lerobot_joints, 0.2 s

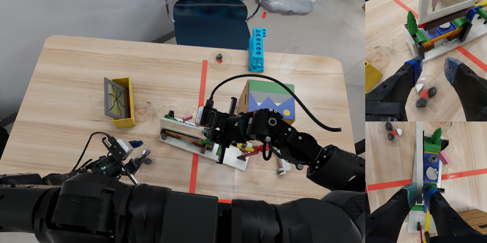R joints 44 47 -63 116 51 21 -56, 243 -6 216, 18 58 -80, 98 -13 13, 6. L joints 2 -74 66 101 -43 6 -33, 197 162 140, 68 -60 -42, -67 -74 -3, 27. Camera -6 22 863, 38 5 -92, 13 -99 0
{"right_j1.pos": 43.9, "right_j2.pos": 46.8, "right_j3.pos": -62.7, "right_j4.pos": 116.0, "right_j5.pos": 51.0, "right_j6.pos": 21.0, "right_j7.pos": -55.6, "right_grip.pos": 6, "left_j1.pos": 1.8, "left_j2.pos": -74.3, "left_j3.pos": 66.5, "left_j4.pos": 100.6, "left_j5.pos": -43.1, "left_j6.pos": 6.1, "left_j7.pos": -32.7, "left_grip.pos": 30}

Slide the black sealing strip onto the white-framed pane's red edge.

{"right_j1.pos": 47.0, "right_j2.pos": 41.8, "right_j3.pos": -63.2, "right_j4.pos": 112.6, "right_j5.pos": 57.5, "right_j6.pos": 16.2, "right_j7.pos": -64.9, "right_grip.pos": 0, "left_j1.pos": 1.8, "left_j2.pos": -74.3, "left_j3.pos": 66.7, "left_j4.pos": 100.9, "left_j5.pos": -43.1, "left_j6.pos": 5.7, "left_j7.pos": -32.3, "left_grip.pos": 30}
